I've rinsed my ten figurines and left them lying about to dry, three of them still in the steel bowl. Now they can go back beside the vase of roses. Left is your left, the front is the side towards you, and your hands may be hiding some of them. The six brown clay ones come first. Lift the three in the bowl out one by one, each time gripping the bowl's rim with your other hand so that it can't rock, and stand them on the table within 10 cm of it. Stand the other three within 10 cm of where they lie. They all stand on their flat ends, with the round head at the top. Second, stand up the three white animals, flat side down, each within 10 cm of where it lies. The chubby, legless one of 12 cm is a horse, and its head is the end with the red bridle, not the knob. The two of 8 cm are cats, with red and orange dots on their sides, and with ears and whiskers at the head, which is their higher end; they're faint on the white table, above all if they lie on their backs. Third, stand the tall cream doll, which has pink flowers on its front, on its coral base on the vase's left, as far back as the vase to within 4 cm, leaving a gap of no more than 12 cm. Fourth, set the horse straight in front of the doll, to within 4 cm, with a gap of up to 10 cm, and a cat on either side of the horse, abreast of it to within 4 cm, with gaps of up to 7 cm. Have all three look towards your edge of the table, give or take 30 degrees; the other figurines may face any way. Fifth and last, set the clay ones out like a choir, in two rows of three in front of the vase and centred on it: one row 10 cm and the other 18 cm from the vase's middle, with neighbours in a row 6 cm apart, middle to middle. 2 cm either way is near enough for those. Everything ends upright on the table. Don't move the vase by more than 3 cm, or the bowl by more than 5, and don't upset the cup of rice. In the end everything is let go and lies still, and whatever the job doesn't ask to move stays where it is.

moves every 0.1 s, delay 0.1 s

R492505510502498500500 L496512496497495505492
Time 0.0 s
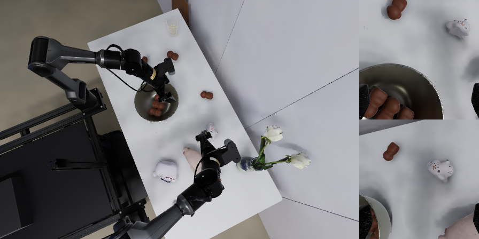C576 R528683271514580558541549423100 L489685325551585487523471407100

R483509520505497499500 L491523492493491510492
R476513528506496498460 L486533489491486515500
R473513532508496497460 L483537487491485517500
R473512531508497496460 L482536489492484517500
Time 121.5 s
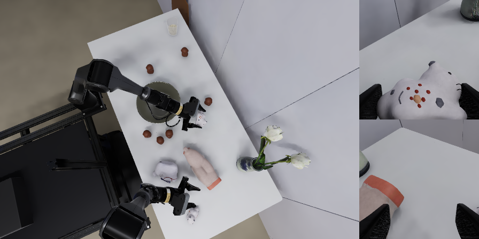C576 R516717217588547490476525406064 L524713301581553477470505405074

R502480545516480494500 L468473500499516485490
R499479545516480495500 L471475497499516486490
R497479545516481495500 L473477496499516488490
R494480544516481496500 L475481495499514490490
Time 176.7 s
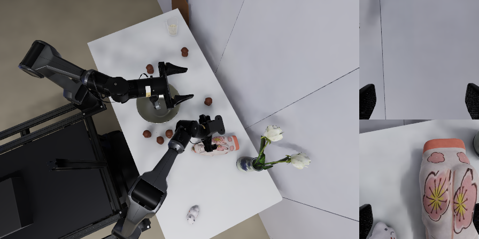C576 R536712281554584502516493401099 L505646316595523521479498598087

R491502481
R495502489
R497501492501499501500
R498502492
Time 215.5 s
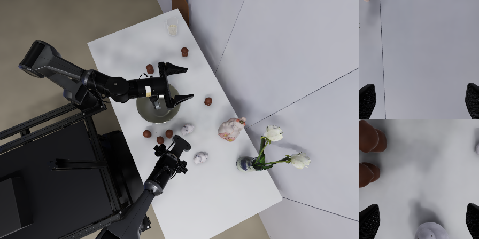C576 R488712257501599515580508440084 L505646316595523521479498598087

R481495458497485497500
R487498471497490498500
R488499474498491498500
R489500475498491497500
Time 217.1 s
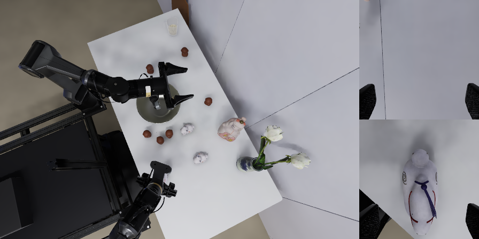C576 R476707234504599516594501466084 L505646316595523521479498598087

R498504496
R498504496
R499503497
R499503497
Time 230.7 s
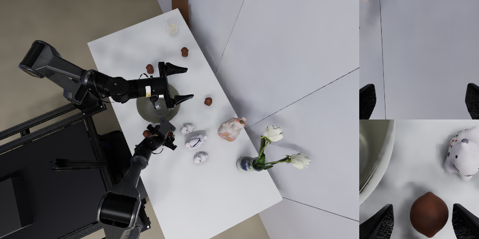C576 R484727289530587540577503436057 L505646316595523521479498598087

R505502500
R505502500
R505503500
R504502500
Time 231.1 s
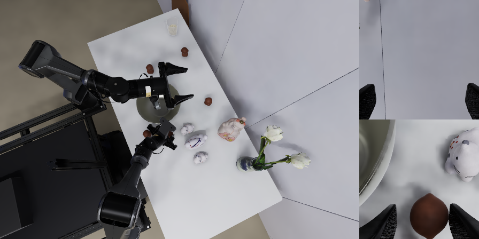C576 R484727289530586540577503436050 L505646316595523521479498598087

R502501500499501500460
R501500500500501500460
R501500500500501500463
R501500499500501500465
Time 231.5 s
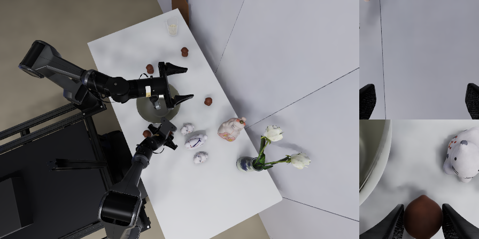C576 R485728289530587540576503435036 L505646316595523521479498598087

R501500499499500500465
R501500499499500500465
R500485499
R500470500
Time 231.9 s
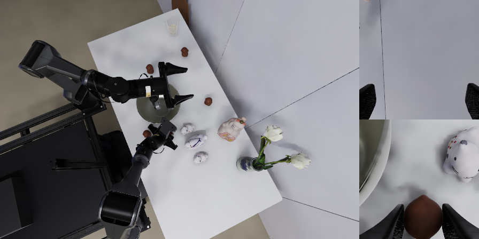C576 R485728289530587539576503435036 L505646316595523521479498598087

R500472500
R500479501
R500489501
R499493501
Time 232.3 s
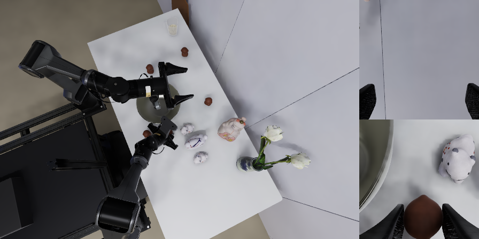C576 R485723289530588538576502435036 L505646316595523521479498598087

R500493501
R500495501
R500497501
hold
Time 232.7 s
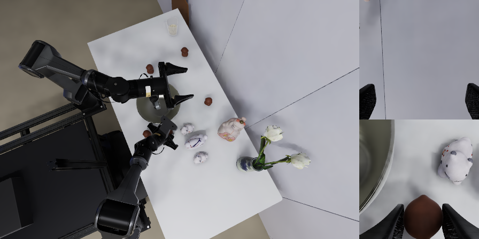C576 R486721289530587538576502435036 L505646316595523521479498598087

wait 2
R505499487497498498490
R511498473494496497490
R515499462491494496490
R518501456489495497490
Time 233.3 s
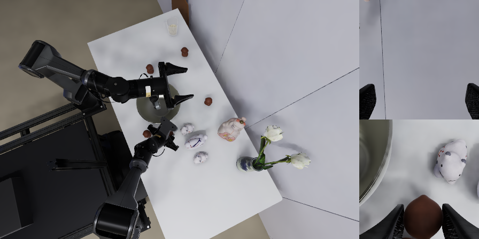C576 R487719285531587538578499438036 L505646316595523521479498598087

R518502455489495498490
R517503455489496498490
R517503455490496499490
R516503456491497500490
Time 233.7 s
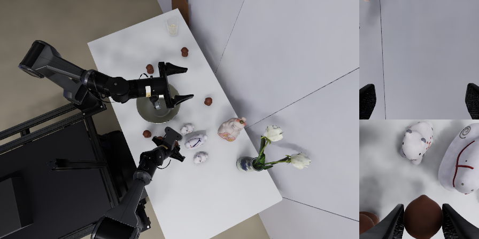C576 R493718271532590529581490442036 L505646316595523521479498598087

R518504457492499501490
R519504458493501502490
R522504460495503502490
R524503462496505502490
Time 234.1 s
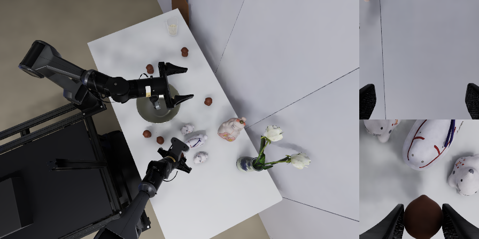C576 R499718258531592523582487444036 L505646316595523521479498598087

R527503465498508502490
R530503468499509503490
R532503470501511503490
R534502474502511502490
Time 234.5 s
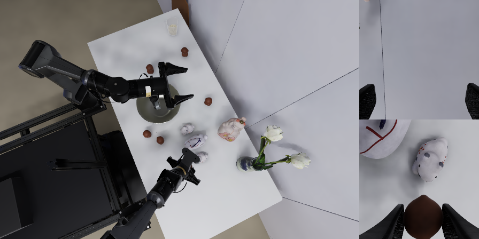C576 R509718247530594518577487437036 L505646316595523521479498598087

R537501479503511501490
R539501482504511500490
R540503484505511500490
R542504486505511500490
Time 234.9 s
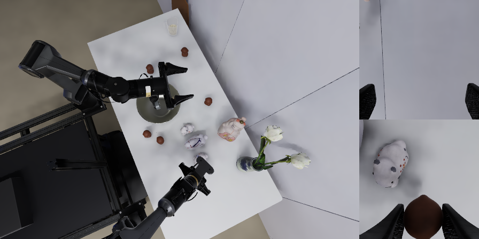C576 R520717239531593517568490427036 L505646316595523521479498598087

R543505489506510499490
R544505490506510498490
R545506491506509498490
R545507490506509497490
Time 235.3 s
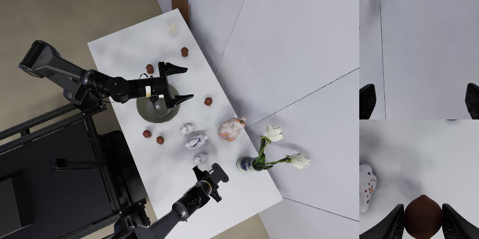C576 R532717235533593518559494420036 L505646316595523521479498598087

R545507489506509497490
R545508487505510497490
R544509485505510497490
R543510483505509496490
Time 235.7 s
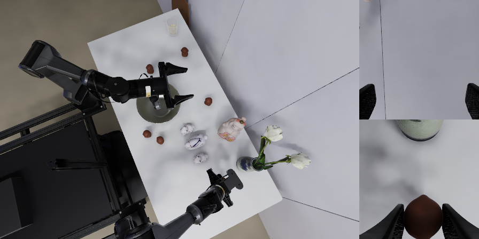C576 R547719231538591520550498413036 L505646316595523521479498598087

R537516485504508496490
R531523487504507497490
R520522492502504498490
R511517495501502498490
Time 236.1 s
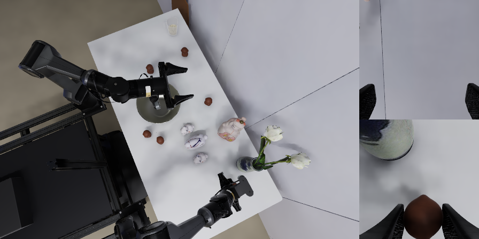C576 R558723227541589520543501410036 L505646316595523521479498598087

R506512498
R505509498
R503511498
R502512498
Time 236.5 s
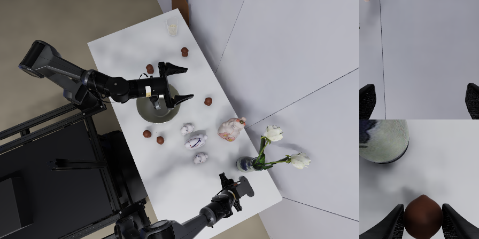C576 R559726227543588521542501409036 L505646316595523521479498598087

R501511497500501500520
R501510497500501500520
R501508497500501500517
R500508497
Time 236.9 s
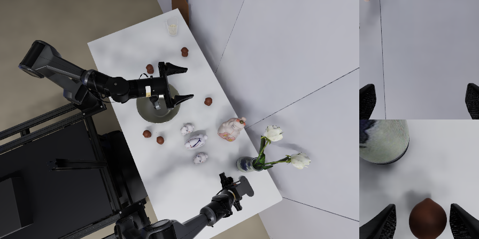C576 R560726227543588521542501409053 L505646316595523521479498598087

R500509496
R500509496
R500508497
R494498496
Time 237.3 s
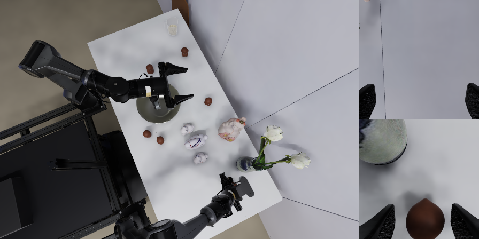C576 R560727226543588521542501409054 L505646316595523521479498598087

R490486495
R485473493
R482461492
R486470494
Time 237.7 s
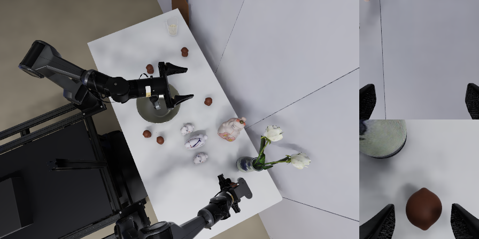C576 R557724225543588521542501409054 L505646316595523521479498598087

R490483496
R494494498
R496497498
R497497499
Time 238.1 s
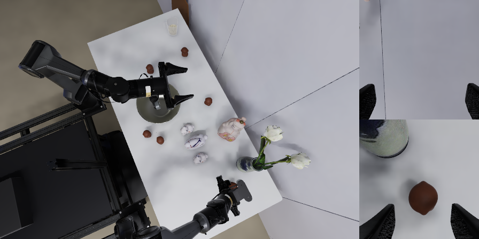C576 R555719224544588521542501409054 L505646316595523521479498598087

R497496499
R498496499
R499497500
hold
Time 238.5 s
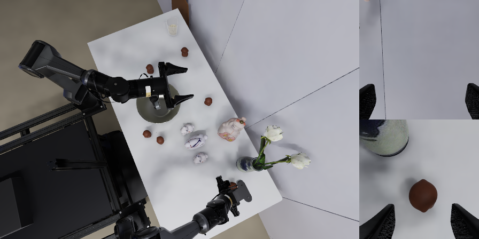C576 R554718224543588521542501409054 L505646316595523521479498598087

hold
hold
hold
R489500507504504504507
R477500514508509509507
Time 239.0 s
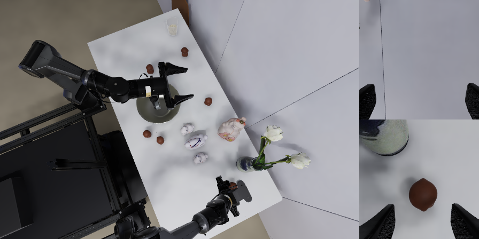C576 R554718224543588521541501409056 L505646316595523521479498598087

R467501521511512513500
R462501525512513514500
R460501526512513515500
R460501526512513515500
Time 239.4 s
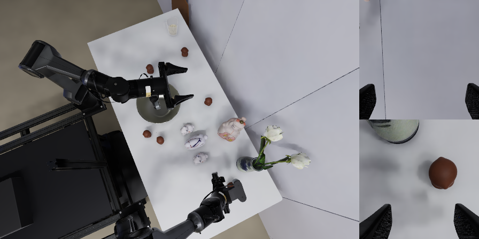C576 R545717228535591524528514405060 L505646316595523521479498598087

R459501526511513516500
R459500525510513516500
R459500525509513516500
R459500524509513516500
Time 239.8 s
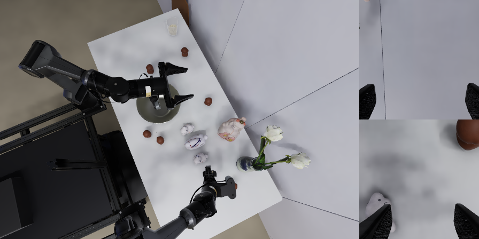C576 R533717235525592529510528404060 L505646316595523521479498598087

R459499524509512517500
R459499524508512517500
R459498525507511517500
R459498525506511517500
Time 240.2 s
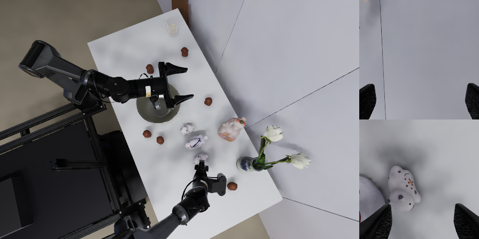C576 R521716242514593535491536407060 L505646316595523521479498598087

R460498525506510517500
R460497526505509517500
R460498527505510517500
R460498528504510518500
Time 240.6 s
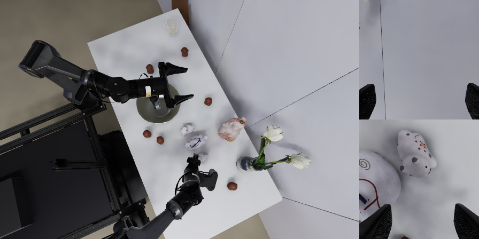C576 R509715250503592539474538411060 L505646316595523521479498598087

R460499528503512520500
R461499528502513521500
R463500527500514521500
R466501527499515521500
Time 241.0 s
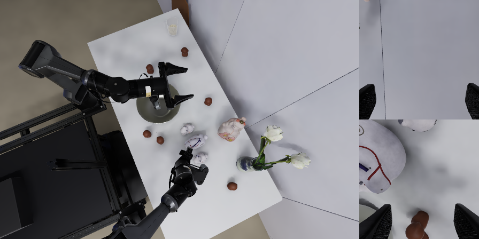C576 R498713258491590542455534417060 L505646316595523521479498598087

R467503526498515521500
R469504525497515521500
R478504518497510515500
R481504516497510514500
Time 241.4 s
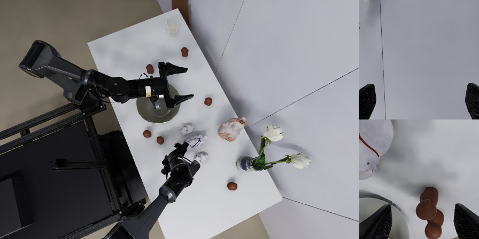C576 R489713265480588543436522426060 L505646316595523521479498598087

R482505514496509513500
R481505515496509513500
R484504511497506510500
R486504510498505509500
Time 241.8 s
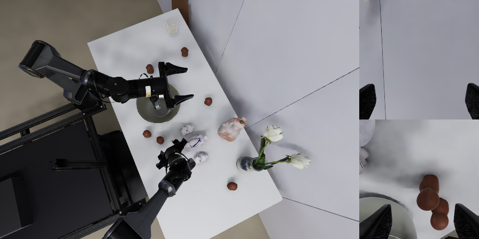C576 R485714269475587542427512433060 L505646316595523521479498598087

R488504509498504509500
R488505509497504509500
R487505509497505509500
R487504509497505508500
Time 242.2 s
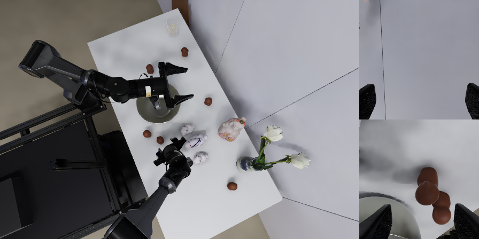C576 R483714271472586542423506436060 L505646316595523521479498598087

R487504509497504508500
R489504507498503506500
R492504505498501505500
R493504503499500504500
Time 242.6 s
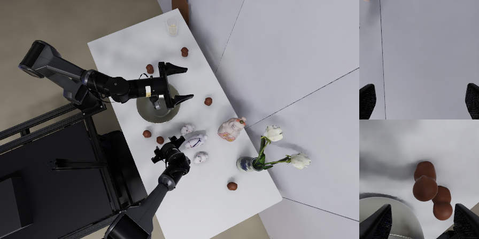C576 R480715273470586542419500441060 L505646316595523521479498598087

R494504503499500503500
R494503502
R495503502
R496503502
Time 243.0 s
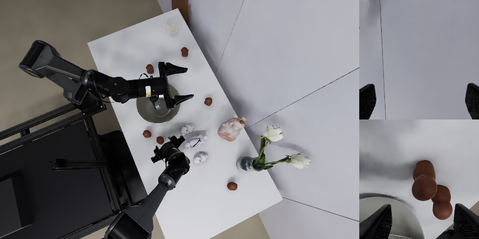C576 R480715273469585541419499441060 L505646316595523521479498598087

R497502501
R498500501
hold
hold
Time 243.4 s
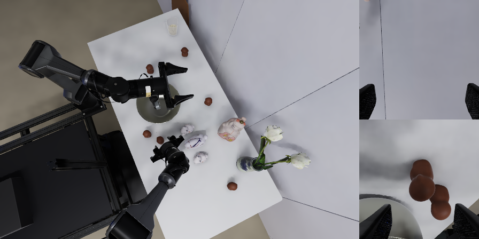C576 R479716273467585541419497441060 L505646316595523521479498598087

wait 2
R497511504501501500500
R493523508501503501500
R492530511500503500500
R493531511500503499500
R495526510
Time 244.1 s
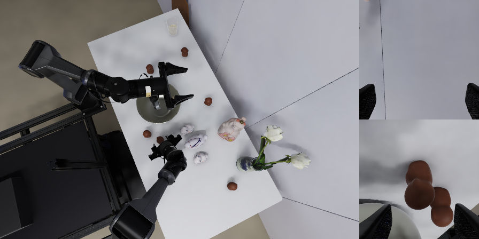C576 R476722276466584542418495443060 L505646316595523521479498598087

R495522508
R497516505
R499513503
R500508501500500498489
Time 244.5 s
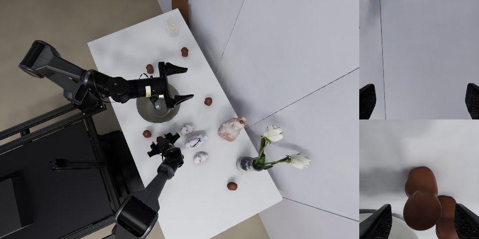C576 R474728279467584542417495444060 L505646316595523521479498598087

R501506499500500498489
R502504498500500498494
R502504498
R502504498
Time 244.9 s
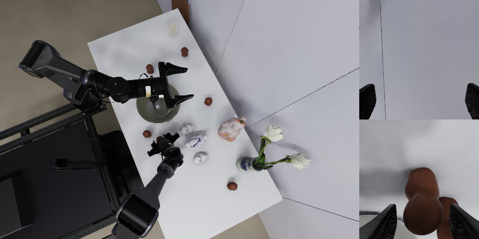C576 R474728280467584542417495444051 L505646316595523521479498598087

R502504498
R501503498500500498460
R501502499500500499460
R500501499500500499463
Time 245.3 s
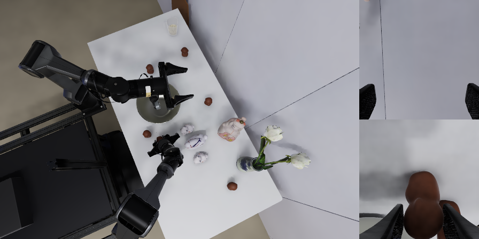C576 R474729279468585542417496444036 L505646316595523521479498598087

R500500500500500499465
R500500500500500500465
R499500499500499500465
R499485499
R500470499
R500472500
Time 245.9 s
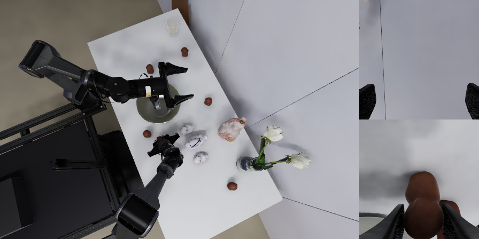C576 R474728279468585542417497444035 L505646316595523521479498598087

R500478501
R500487502
R500490502
R500490503
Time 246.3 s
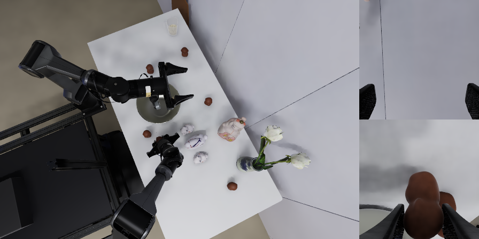C576 R474725278469585541417497444035 L505646316595523521479498598087

R500490503
R500492503
R500495502
R500498501
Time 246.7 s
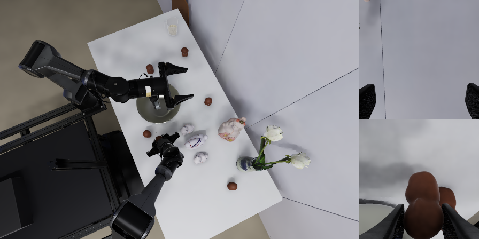C576 R474723279468585542417497444035 L505646316595523521479498598087

hold
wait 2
R511496492499502499490
R522492484499504498490
R530490477498505497490
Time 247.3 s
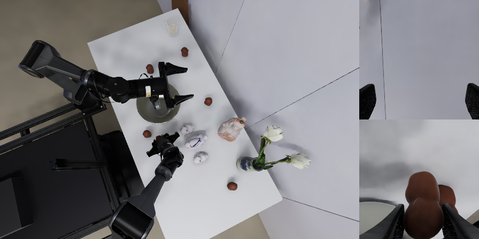C576 R474722279468585542417497444035 L505646316595523521479498598087

R535491473498507496490
R534493471497507497490
R533495470497507497490
R531496468496508498490
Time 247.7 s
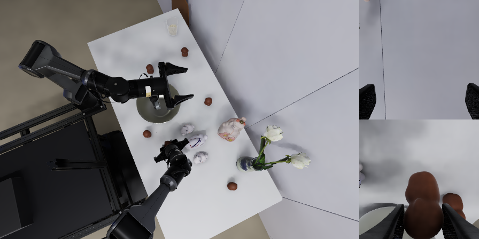C576 R486717271475587543414501449035 L505646316595523521479498598087

R530496467496508499490
R529497467496509499490
R529498466496510500490
R530499467496511500490
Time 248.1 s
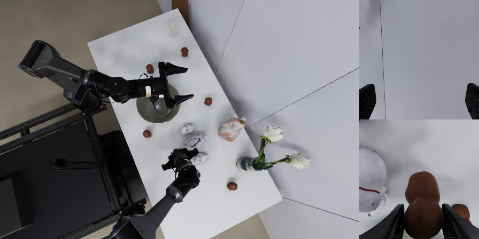C576 R495715263480588542410501456035 L505646316595523521479498598087

R530499466496511500490
R532500469497512500490
R534499471497513500490
R538499476499513500490
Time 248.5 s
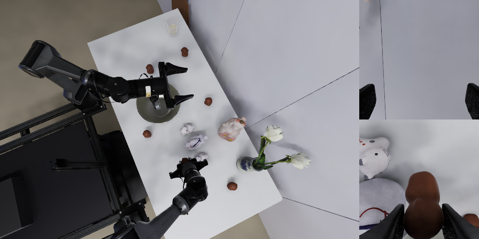C576 R505714252486590541405500468035 L505646316595523521479498598087

R539501479499513501490
R541504483500512501490
R541508485500512502490
R541509488501511502490
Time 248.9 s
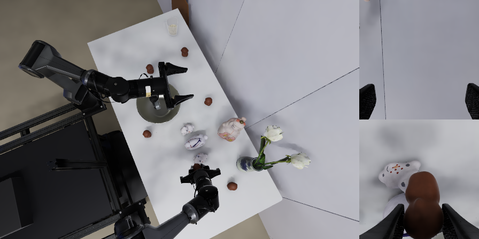C576 R518713246493590542402501482035 L505646316595523521479498598087

R542510490502511502490
R542511493503511501490
R542511495504511501490
R542512495504511501490
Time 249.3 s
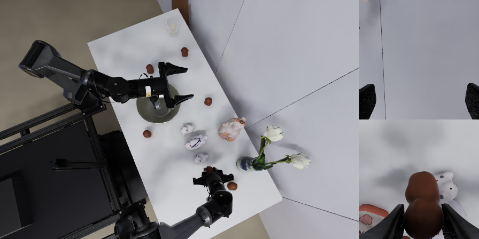C576 R530714243497590544400501491035 L505646316595523521479498598087

R542513494504511501490
R542515492504511501490
R541517491504511501490
R533523491504509501490
